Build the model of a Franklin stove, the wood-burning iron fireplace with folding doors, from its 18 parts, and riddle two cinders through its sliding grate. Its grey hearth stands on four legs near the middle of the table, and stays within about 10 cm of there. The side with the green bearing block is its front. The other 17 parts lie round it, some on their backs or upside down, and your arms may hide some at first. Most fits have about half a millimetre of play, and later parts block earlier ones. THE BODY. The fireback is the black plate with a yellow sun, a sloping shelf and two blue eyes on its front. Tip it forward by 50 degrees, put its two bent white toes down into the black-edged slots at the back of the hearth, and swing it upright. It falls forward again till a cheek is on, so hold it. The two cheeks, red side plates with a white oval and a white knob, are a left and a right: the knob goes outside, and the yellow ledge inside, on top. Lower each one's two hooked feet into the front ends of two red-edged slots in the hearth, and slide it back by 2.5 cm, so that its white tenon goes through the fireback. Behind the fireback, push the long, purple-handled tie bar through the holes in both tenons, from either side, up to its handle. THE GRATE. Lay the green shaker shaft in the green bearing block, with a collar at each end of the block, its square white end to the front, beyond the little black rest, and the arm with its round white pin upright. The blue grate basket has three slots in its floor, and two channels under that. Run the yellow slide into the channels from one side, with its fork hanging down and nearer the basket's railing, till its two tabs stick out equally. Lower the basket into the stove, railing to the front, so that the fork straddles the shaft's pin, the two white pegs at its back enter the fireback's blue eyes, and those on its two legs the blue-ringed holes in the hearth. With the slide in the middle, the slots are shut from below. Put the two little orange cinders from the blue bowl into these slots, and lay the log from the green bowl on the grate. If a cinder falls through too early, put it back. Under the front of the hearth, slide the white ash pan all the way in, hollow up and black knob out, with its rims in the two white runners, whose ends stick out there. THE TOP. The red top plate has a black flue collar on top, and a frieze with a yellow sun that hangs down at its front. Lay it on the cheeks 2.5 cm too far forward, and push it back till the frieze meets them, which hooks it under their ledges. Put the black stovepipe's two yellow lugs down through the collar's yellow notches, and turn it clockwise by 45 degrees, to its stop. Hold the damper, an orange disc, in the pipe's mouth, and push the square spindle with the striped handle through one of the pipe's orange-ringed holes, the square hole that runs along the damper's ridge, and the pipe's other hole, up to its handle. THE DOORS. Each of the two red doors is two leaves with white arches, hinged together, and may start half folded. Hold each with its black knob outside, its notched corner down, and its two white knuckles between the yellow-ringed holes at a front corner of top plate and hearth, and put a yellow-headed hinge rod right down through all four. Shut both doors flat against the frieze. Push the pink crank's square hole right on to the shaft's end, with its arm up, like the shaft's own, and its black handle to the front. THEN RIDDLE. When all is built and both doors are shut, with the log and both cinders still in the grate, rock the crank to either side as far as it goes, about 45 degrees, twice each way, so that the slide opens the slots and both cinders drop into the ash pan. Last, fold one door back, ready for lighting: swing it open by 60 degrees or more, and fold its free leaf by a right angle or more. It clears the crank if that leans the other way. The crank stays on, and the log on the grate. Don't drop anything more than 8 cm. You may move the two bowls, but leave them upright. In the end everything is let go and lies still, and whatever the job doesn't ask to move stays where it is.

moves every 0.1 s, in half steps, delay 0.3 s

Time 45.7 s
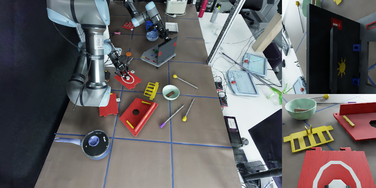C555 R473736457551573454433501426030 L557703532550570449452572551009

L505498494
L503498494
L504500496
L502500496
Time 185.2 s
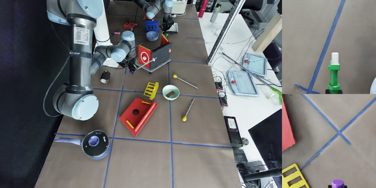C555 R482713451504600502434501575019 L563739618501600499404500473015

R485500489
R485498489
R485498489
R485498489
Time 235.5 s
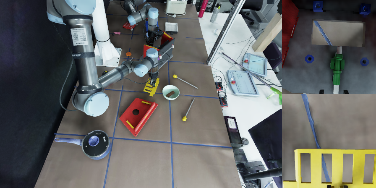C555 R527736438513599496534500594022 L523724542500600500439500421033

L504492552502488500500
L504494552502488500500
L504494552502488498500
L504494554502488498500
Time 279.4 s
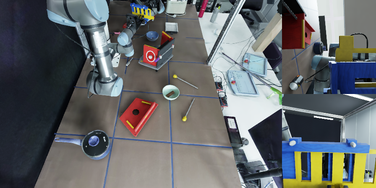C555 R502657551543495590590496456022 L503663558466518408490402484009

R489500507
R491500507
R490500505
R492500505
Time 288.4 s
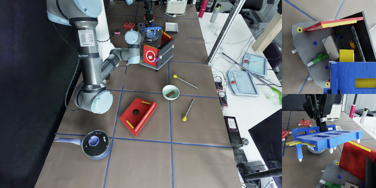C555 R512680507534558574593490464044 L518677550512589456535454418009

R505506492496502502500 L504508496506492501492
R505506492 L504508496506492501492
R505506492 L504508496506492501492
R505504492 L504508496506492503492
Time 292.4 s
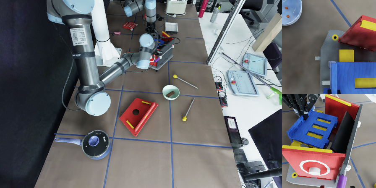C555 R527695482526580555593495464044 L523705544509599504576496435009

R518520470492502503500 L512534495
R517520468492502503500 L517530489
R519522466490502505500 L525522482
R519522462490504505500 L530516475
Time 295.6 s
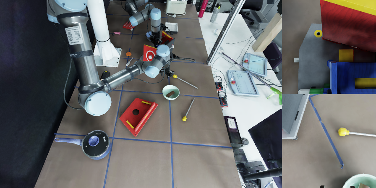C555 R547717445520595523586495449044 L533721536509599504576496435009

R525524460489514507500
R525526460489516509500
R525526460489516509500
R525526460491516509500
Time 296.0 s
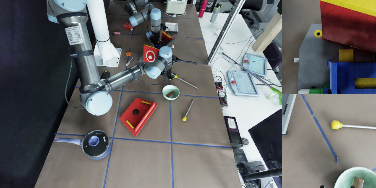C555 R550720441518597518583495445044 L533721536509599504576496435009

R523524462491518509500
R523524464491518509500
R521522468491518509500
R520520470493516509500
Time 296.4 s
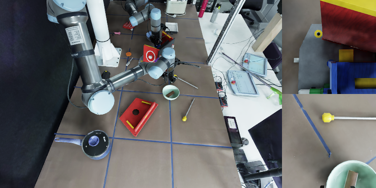C555 R552723436516598512580495440044 L533721536509599505576496435009

R518520472493516509500
R516516477495512506500
R514516481495512506500
R513514483495512506500
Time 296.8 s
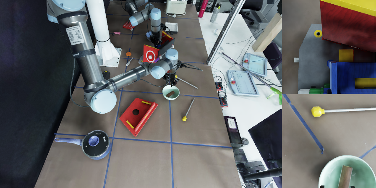C555 R555725432513599508575496434044 L533720536509599504576496435009

R513514483495512506500
R511514485497512506500
R509512487497510506500
R509512487497510506500
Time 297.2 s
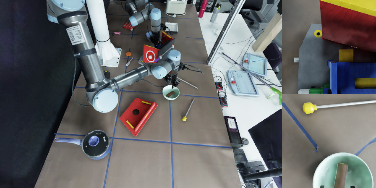C555 R557727430510599505572496431044 L533720536509599504576496435009

R507512489497510506500
R507510491497510506500
R507510491499510506500
R505510494499508506500
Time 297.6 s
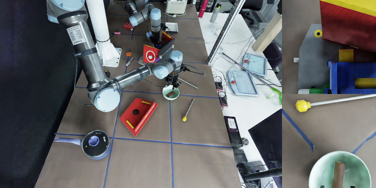C555 R558729428508600503569497428044 L533720536509599504576496435009

R505508494498508504500
R505508494498506504500
R505508494498506504500
R503508494498506504500
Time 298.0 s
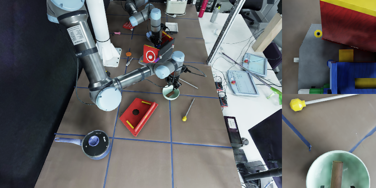C555 R559730427505600502566498425044 L533720536509599504576496435009

R504506496
R502506496498506502500
R502508496498506504500
R502508498498506504500
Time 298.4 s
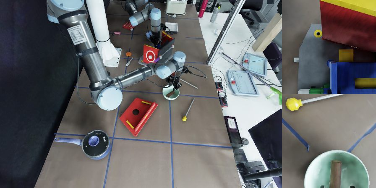C555 R559731426503600501565499424044 L533720536509599504576496435009

R502508498498506504500
R502508498498506504500
R502508498498506504500
R502508496500506504500
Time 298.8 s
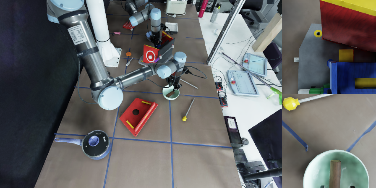C555 R559731426502600500563499422044 L533720536509599504576496435009

R502506498
R502506498
R502504498
hold
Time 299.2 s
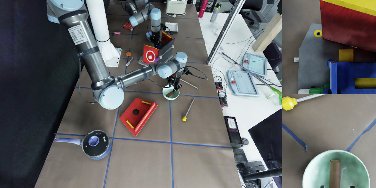C555 R560732426500600500561500421044 L533720536509599504576496435009

hold
hold
hold
hold
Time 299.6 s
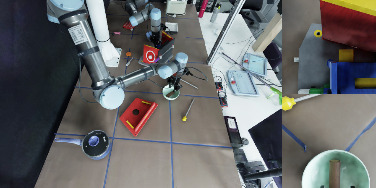C555 R560733426499600500560500420044 L533720536509599504576496435009

R500512500 L500504498
R498524500 L500508498500502502492
R498534500 L500510496
R496538502 L500510496
R496544502 L498510496
R496546502 L498508496
R496550502 L498510496
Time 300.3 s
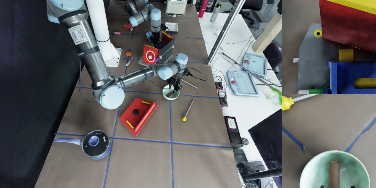C555 R560734425500600500560500420044 L534721536509599505576496435009

R496550502498500502500 L498510498
R496552502 L500510498
R496552502 L500512500
R496550502 L500512500
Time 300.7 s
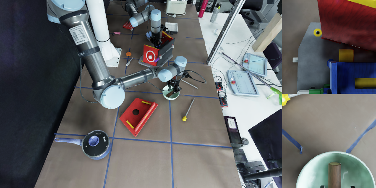C555 R560740425500600500560500420044 L533723535509600505576496435009

R496548502 L500512500
R496542502 L500510500
R496536502 L498508500
R496526502 L498506500
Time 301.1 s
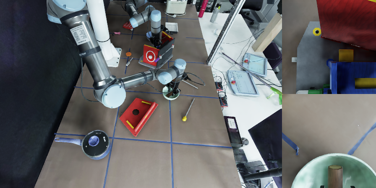C555 R560745425499600500560500420044 L533724535509600504576496435009

R496518502 L498504500
R496512502500500500460
R496506502500500500460
R498504502500500500460
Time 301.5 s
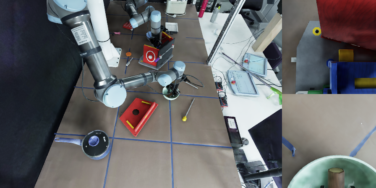C555 R560750425499600500560500420044 L533724535509600504576496435009

hold
R498500500500500500468
R498500500500500500474
R498500500500500500474
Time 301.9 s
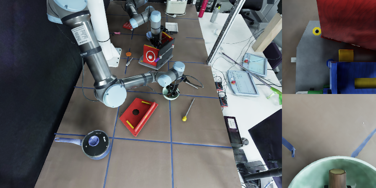C555 R559751426499600500560500420032 L533725535509600504576496435009

R500500500500498500474
hold
hold
hold
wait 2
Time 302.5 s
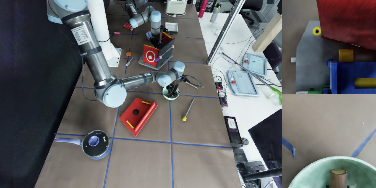C555 R560751426499600500560500420026 L533725535509600504576496435009

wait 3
R498488500
R498476500
R498464500
R500460500
R502454496
R502454496
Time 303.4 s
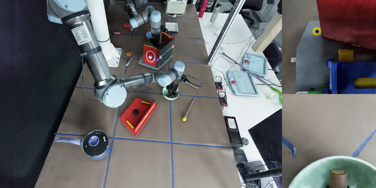C555 R559750426499600500560500420026 L533725535509600504576496435009

R502454496
R502456496
R502458498
R502462498
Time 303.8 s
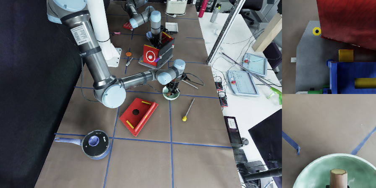C555 R559746426499600499560500420026 L533725535509600504576496435009

R502464498
R502468498
R502470496
R502472496
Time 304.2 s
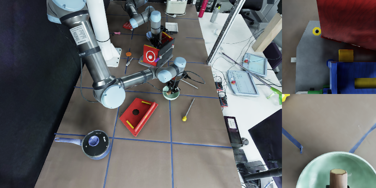C555 R559741426499600499560500420026 L533725535509600504576496435009

R502474496
R502476496
R502478498
R502480498
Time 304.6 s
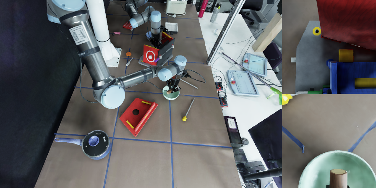C555 R559738426499600499560500420026 L533725535509600504576496435009

R502482498
R502482498
R502484498
R502484498
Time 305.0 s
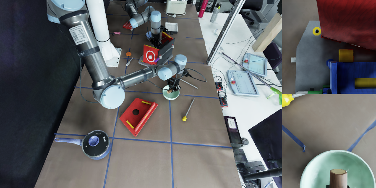C555 R559737426499600499560500420026 L533725535509600504576496435009

R502484498
R502486496
R502486496
R502486496
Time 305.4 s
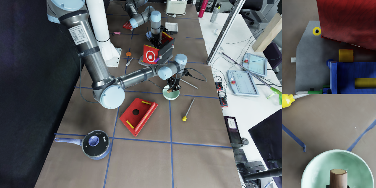C555 R559735426499600499560500420026 L533725535509600504576496435009

R502486496
R502486498
R502486498
R502486498
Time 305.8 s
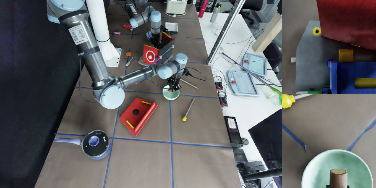C555 R559734426499600499560500420026 L533725535509600504576496435009

R502486498
R502488498
R502490498
R502490498
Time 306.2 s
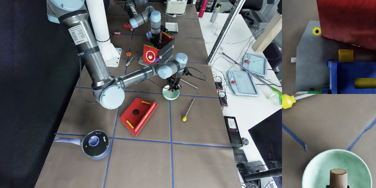C555 R559733426499600499560500420026 L533725535509600504576496435009

R502492498
R502492498
R500496498
hold
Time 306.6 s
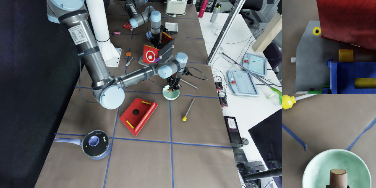C555 R559733426499600499560500420026 L533725535509600504576496435009

hold
hold
hold
hold
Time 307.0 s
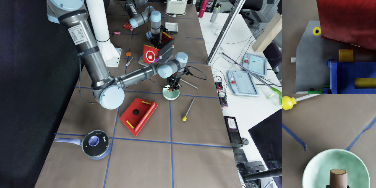C555 R559732426499600500560500420026 L533725535509600504576496435009

L498500500502500500522
L498500500502500500522
L500500500502500500522
L498500500502500502522
L500498500500500500513
L502496500
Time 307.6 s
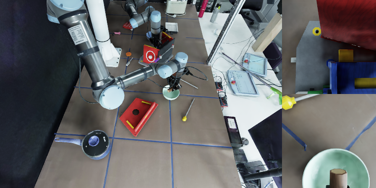C555 R559732425499600500560500420026 L533725535509599505576496435013

L502496500
L502496500
L502496500
hold
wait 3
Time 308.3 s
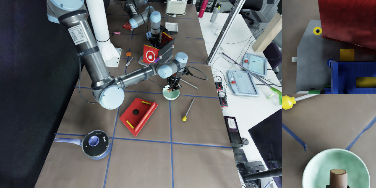C555 R559732426499600500560500420026 L533725535509599505576497435031

hold
L498490500
L498478500
L496468500
L496464500
L496458496
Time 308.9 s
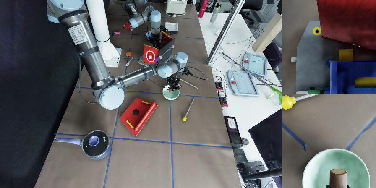C555 R559732426499600500560500420026 L533724535509599505575496435031

L496454494
L496454498500498502500
L494454500498496502500
L491464513496494504500
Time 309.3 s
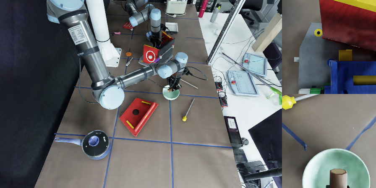C555 R559732425499600500560500420026 L533720535509599505576496435031

L488472523496494504500
L487482533494492504500
L486490543495492506500
L484494545495492506500
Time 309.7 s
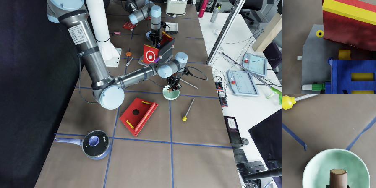C555 R559732426499600500560500420026 L532715536508600504576497435031

L484494547495492506500
L484496547494492504496
L486498547494494504500
L486500547496494504500
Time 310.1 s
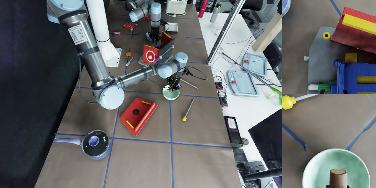C555 R559732426499600500560500420026 L531713540506600502578497438031

L486502547496494504490
L486502547496494504500
L486502547496494502500
L486502547496494502500
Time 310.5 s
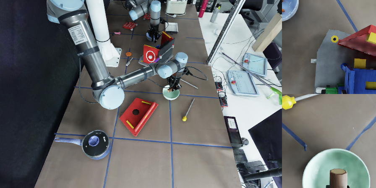C555 R559732426499600500560500420026 L529713546504600500580497440027

L486502547496496502504
L486502547496494500500
L488504547496494498500
L488504547496492496500
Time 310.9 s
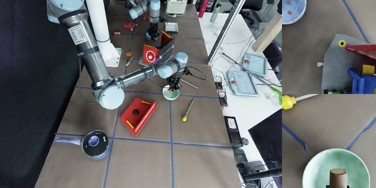C555 R559732426499600500560500420026 L527713551502600499581497442020

L488504547498492494500
L490504549498492494500
L488506547498492494500
L488508547499492492500
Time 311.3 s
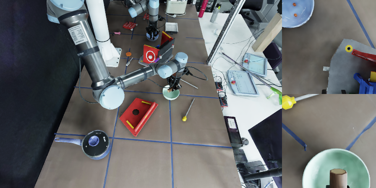C555 R559732426499600500560500420026 L526713557503600497583496444026

L490510547499490488500
L490510547499490486500
L492510547499488484500
L492510547499488484500
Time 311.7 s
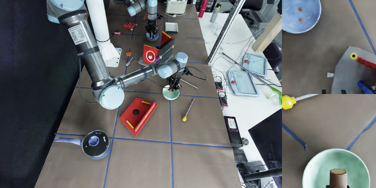C555 R559732426499600500560500420026 L525714563506600496585493447026

L492510547499488484500
L494512547497488486500
L496514547497488488500
L498514546497488488500
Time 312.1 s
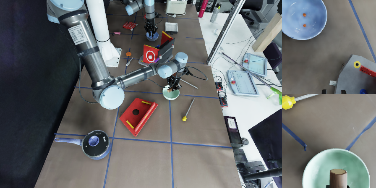C555 R559732426499600500560500420026 L524715569512599496586487451026

L498514546497486490500
L498516546495486490500
L498516544495486490500
L500516544494488495500
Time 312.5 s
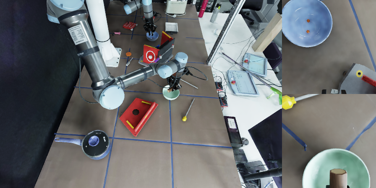C555 R559732426499600500560500420026 L524716575518598495588482456026

L500518544494488497500
L502518544494488500500
L502518544492488503500
L504518546492488503500
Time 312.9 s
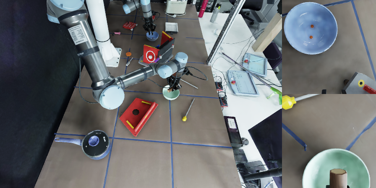C555 R559732426499600500560500420026 L524718580522597495590478462026

L504518546492488503500
L506518546493490507500
L506520546491490509500
L506520546491490511500
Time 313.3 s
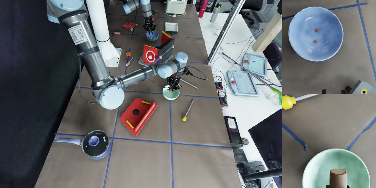C555 R559732426499600500560500420026 L524720585522597493591477466026

L506522546491490513500
L506522546491490513500
L506522546491490513500
L506524546491490515500
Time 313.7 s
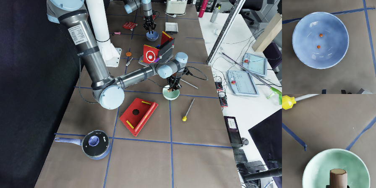C555 R559732426499600500560500420026 L525722591519598490593479471026

L506524546491490515500
L506524544491490515500
L506524544491492515500
L506524544491492515500
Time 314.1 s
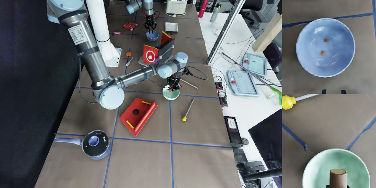C555 R559732426499600500560500420026 L526724596514598486595483476026

L505524542491492515500
L505520536493494513500
L505520532493494511500
L504518530495494510500
